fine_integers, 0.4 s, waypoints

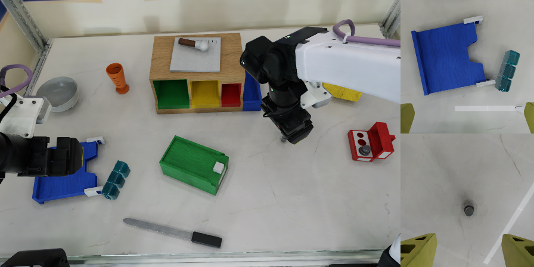R 322 -161 75, 12 -22 -97, -89 -46 0, 53. L 199 315 181, 41 3 -91, -1 -100 -4, 93. Camera -41 14 619, 54 4 -84, -1 -100 -5
32150,-16063,7452,25589,-15502,3340,5331,19905,31508,18094,-30326,277,-6581,9280

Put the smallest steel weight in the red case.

32821,-17153,3361,25626,-15398,3322,5400,19893,31516,18073,-30324,280,-6573,9280
